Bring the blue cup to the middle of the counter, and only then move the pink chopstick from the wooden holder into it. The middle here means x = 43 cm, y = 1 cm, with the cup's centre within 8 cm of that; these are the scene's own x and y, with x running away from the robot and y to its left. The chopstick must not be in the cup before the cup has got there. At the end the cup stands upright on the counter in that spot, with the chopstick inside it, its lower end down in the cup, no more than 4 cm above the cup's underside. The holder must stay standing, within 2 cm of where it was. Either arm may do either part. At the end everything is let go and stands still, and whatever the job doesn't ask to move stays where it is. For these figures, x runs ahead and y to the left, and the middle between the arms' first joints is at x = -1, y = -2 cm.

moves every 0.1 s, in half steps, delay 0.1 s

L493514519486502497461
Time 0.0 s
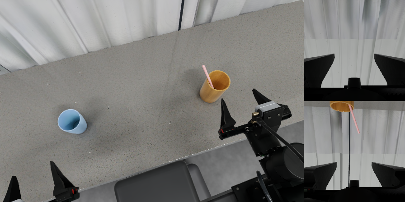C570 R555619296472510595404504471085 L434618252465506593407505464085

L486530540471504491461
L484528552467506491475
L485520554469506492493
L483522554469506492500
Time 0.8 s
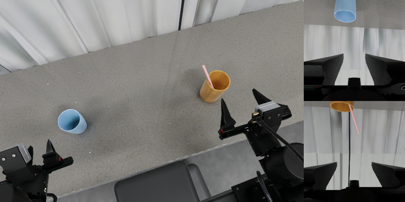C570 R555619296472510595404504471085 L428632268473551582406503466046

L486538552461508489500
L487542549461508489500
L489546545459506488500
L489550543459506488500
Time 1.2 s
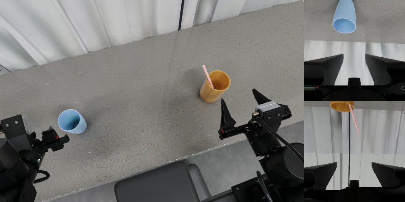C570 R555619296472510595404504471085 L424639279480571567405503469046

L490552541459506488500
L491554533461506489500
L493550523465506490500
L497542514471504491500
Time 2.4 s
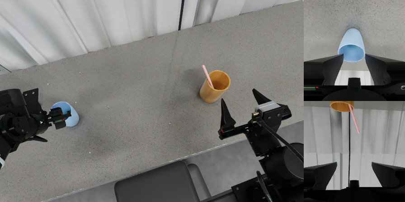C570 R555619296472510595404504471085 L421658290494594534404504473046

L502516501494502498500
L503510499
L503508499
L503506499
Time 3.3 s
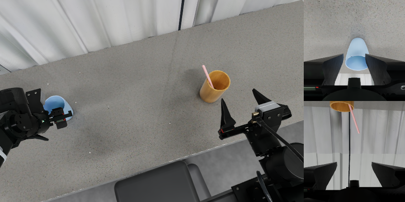C570 R555619296472510595404504471085 L421660290495595532404504473046

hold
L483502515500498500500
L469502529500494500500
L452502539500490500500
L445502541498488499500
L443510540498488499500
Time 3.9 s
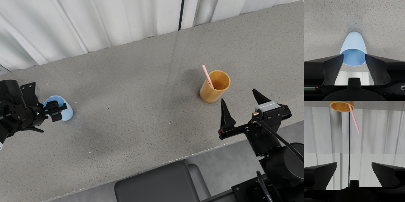C570 R555619296472510595404504471085 L415660296494595532405504470046

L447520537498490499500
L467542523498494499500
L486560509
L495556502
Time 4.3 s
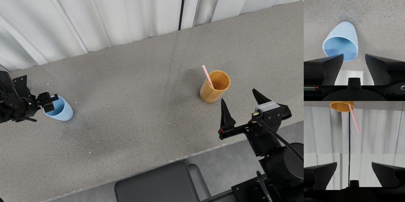C570 R555619296472510595404504471085 L407665303493595531406504466046

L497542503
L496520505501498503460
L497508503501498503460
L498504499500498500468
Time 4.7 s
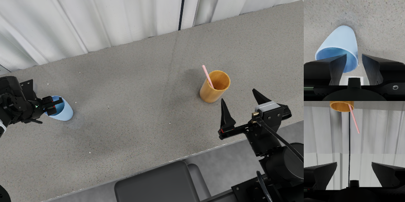C570 R555619296472510595404504471085 L407672303493595531406504466022

L498504499500498500487
L499502497500498500494
L499504497500498500494
L499504497500498500494
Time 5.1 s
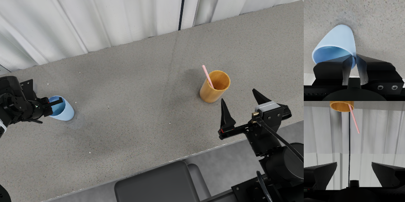C570 R555619296472510595404504471085 L406672303492595531406503466007

L498488499
L500474500
L501452498
L497428501
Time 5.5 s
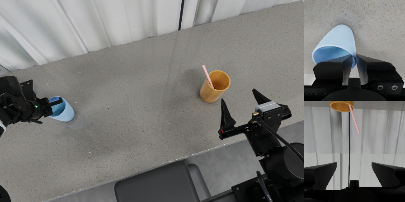C570 R555619296472510595404504471085 L407671302493595529406504465007

L496444505
L499472502
L501494498
L501496498
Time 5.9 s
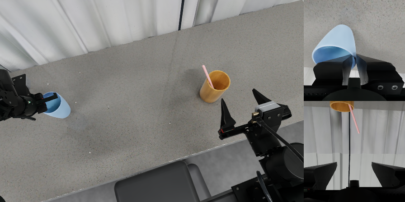C570 R555619296472510595404504471085 L406663303492595530406503465007

L500494500
L499494502
L499494502
L499494502
L499494502
L499496502
hold
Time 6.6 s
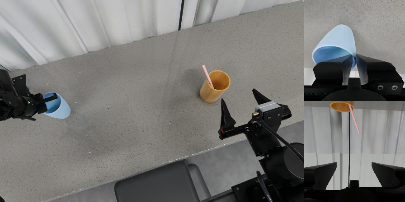C570 R555619296472510595404504471085 L406663303492595530406503465007

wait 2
L526498506500506500494
L549498511500512500494
L573500516500518500494
L577500518500520500494
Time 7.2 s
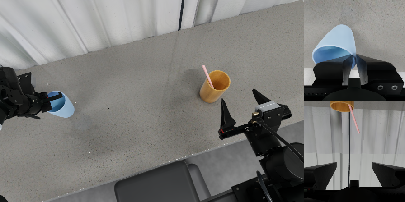C570 R555619296472510595404504471085 L412662304493595531405503470007

L565500515500518500494
L563500514500518500494
L568500514500518500494
L569502515498520499494
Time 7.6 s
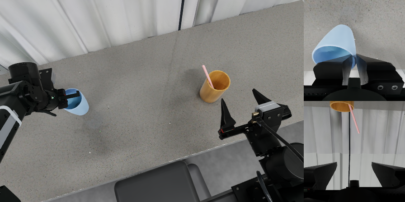C570 R555619296472510595404504471085 L425662307497595531402503481007

L571500515498520499494
L571500515498520499494
L570504513498520499494
L572506514498520499494
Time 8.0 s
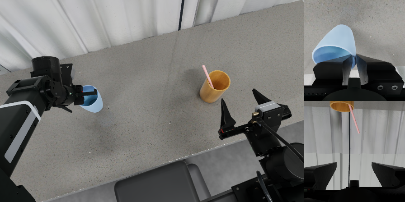C570 R555619296472510595404504471085 L439660311501595531400503493007

L572508514498520499494
L570508513498518499494
L572514514498520499494
L568520512496520499494
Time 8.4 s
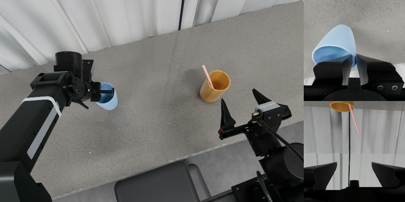C570 R555619296472510595404504471085 L453660314504595532400503505007

L563524510496518499494
L542518504496512499494
L527528502498506499494
L516534502
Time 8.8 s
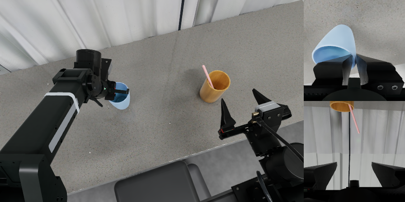C570 R555619296472510595404504471085 L463662316507595530401503515007

L514538501
L513534501
L510528502
L508526501
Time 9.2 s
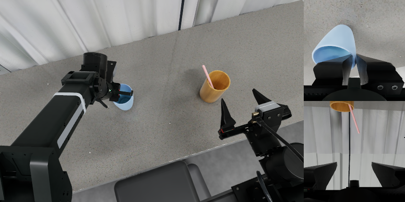C570 R555619296472510595404504471085 L466667317508595530401503516007

L507526498
L507526498
L507526498
L505522498
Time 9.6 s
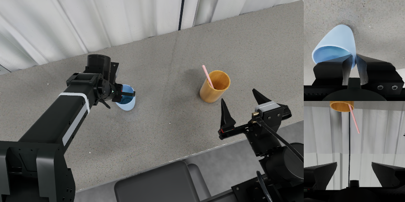C570 R555619296472510595404504471085 L467670317508595530401503516007

L503518497
L501514498
L499512497
L499512497
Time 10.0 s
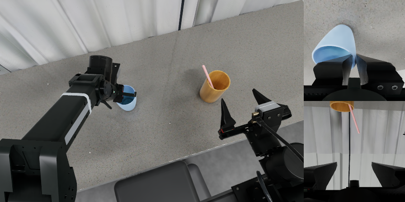C570 R555619296472510595404504471085 L468671317508595530401503516007

L499510497
L499508497
L499506497
hold
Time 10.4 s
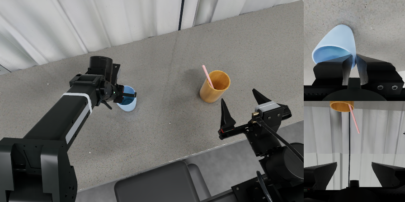C570 R555619296472510595404504471085 L468672317508595530401503516007

hold
hold
hold
R500500500500500500462 L500500500500500500524
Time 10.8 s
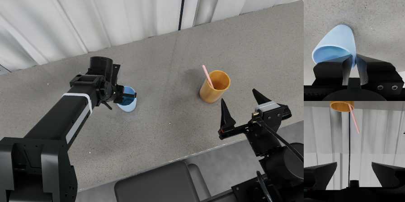C570 R555619296472510595404504471085 L468672317508595530401503516007

R500500500500500500462 L500500500500500500524
R500500500500500500475 L500500500500500500517
R500500500500500500494
hold
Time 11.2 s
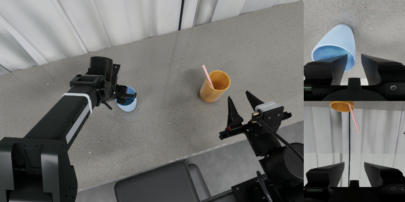C570 R555619296472510595404504471047 L468672317508595530401503516029

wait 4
L499470497
L500440496
R500512511498496495500 L494418489
R497522523494490489500 L487412484502496501500
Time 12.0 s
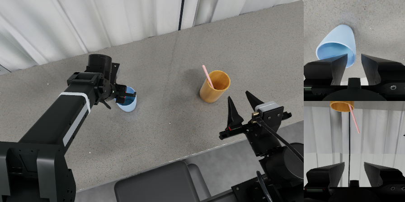C570 R555620296472511595404505472047 L468667316508595529401503516029

R492524527494484487500 L484424476
R489518528499482487500 L471448460498494499500
R489516528499482487500 L461468446500492500500
R490516530500482485500 L453478438500490500500
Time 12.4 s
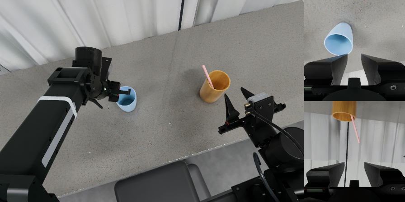C570 R555627301467521592407510465047 L464654311507595529401503512029

R492506520502486490500 L470482462502494501500
R491504522503486488500 L470482467504494500500
R492512527499486487500 L465484454503492499500
R490520530498484484500 L456480444503492499500
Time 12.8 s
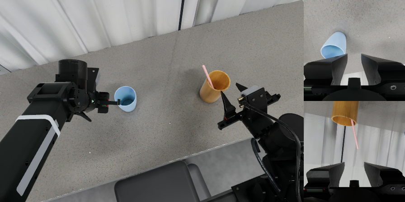C570 R555631306461527588411515456047 L456652301505596529400503506029

R492512520500488489500 L471482465
R491510522500486489500 L474484464504496500500
R491518529496486488500 L467484453503494499500
R488522530495484485500 L459482447502492501500
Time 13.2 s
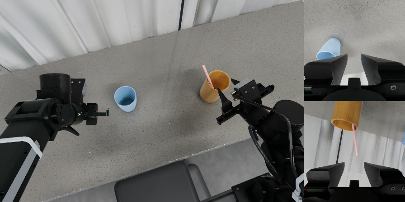C570 R554635311457533584416520449047 L449650291504596529400504501029

R492516520498488488500 L472484463
R491512518499490491500 L478488468503498499500
R489512517498490493500 L480488468
R487512516498492495500 L479488470503498499500
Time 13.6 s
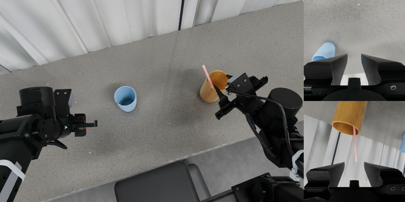C570 R553639316454539580421525443047 L443648283502595530400503497029

R487510512498492495500 L485488477
R490508509498494495500 L488490480500500500500
R493508508499494497500 L493492484500500500500
R493512506497496497500 L493492486
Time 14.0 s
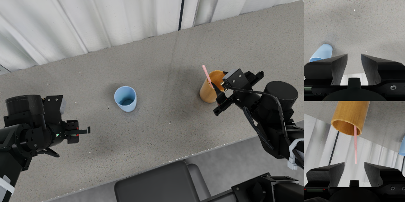C570 R551640318453541578424527440047 L440647279502595530400503495029

R491508505 L493492486503500499500
R491506505499496497500 L494490487
R496508505 L494490489503500499500
R497506503 L497492492
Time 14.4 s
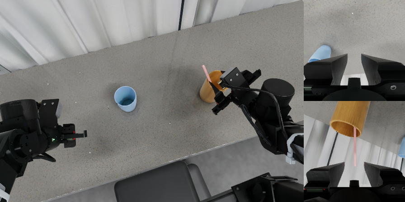C570 R550642320452542577426528439047 L438647276501595530400503493029

R496504500 L500494496
R496502500 L503494499
R496500500 L504494500
L504494500
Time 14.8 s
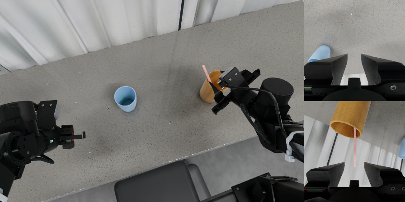C570 R550642320452543577426528439047 L437647276501595530400503493029

L502496501
hold
hold
hold
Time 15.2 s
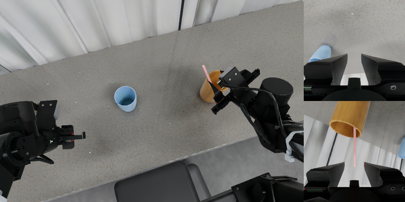C570 R550642320452543577426528438047 L438646276502595531400504494029

R490508515
R482516529
R477520541
R475520546
R478516539
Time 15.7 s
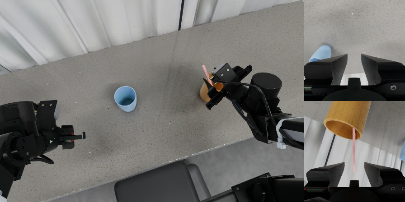C570 R546646325451543576427528437047 L438646276502595531400504494029

R484512530
R492506516500500500460
R498502506500500500460
R502502501498500499468
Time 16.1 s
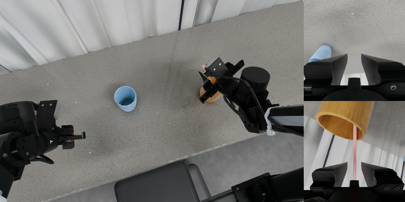C570 R543648331451543576427528438023 L438646276502595531400504494029

R501504498497500501487
R501504498498502499495
R503502499498502499495
R503504499498502499495
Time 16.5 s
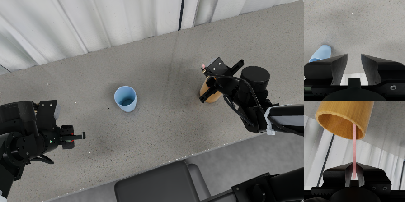C570 R543648331451543576427528438006 L438646276502595531400504494029

R498480499
R493458502
R483424506
R476408506
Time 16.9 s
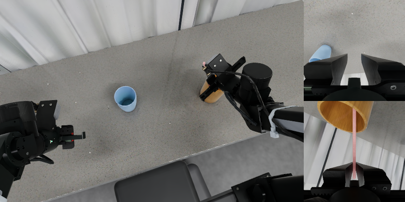C570 R542642331452543576427528438006 L438646276502595531400504494029

R473394504
R473394502
R476400501
R478408502
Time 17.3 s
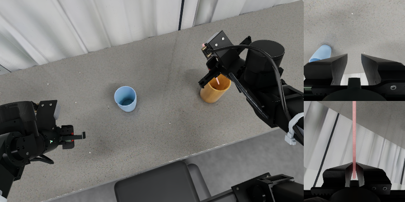C570 R537621333452542577427529438006 L438646276502595531400504494029

R487452499
R497486497
R501502498
hold
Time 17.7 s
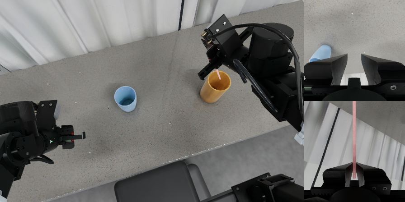C570 R535612333452544576427528438006 L438646276502595531400504494029

R499494502
R499492502
R499494502
R499494502
R499496502
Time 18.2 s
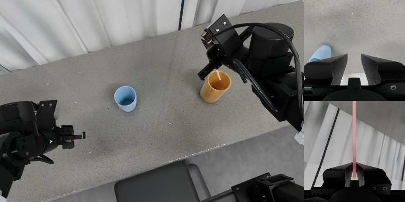C570 R535612333452544576427528438006 L438646276502595531400504494029

R499496502
hold
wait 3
R471500493501494503495
R444498484500490504495
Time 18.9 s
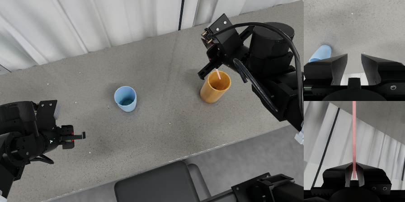C570 R534612333452544576427528438006 L438646276502595531400504494029

R428498482500488504495
R428500482500490504495
R429500483500490504495
R429500483500490506495
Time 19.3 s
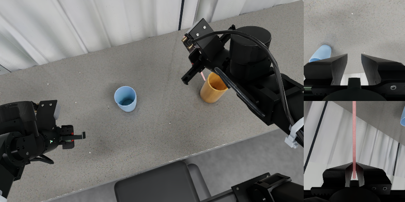C570 R521611329445542572432526432006 L438646276502595531400504494029

R429498485500490506495
R427498484500490504495
R454500490
R454500490499494502495
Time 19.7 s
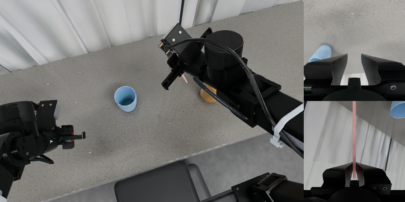C570 R507611326438540568436524427006 L438646276502595531400504494029

R442500488499492504495
R426500481500488504495
R455502489501494503495
R456502491501494503495
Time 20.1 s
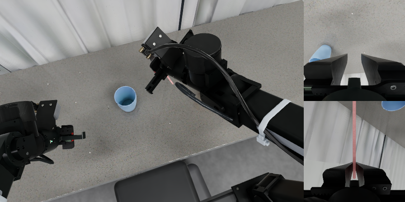C570 R496611323433538564440523423006 L438646276502595531400504494029

R442500490500494504495
R424502481500488504495
R453502488499494502495
R456500491499494502495
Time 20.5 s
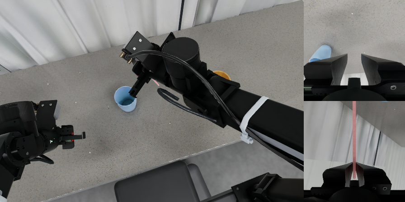C570 R485610320429536560444522420006 L438646276502595531400504494029

R442500488499492504495
R426506479499488504495
R453506488499492502495
R454508490501494503495
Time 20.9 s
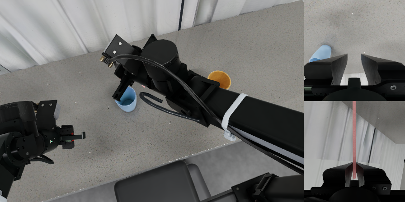C570 R474610317424535556448521417006 L438646276502595531400504494029

R442510488500492504495
R425514479500488504495
R446540485499492502495
R471564493499496502495
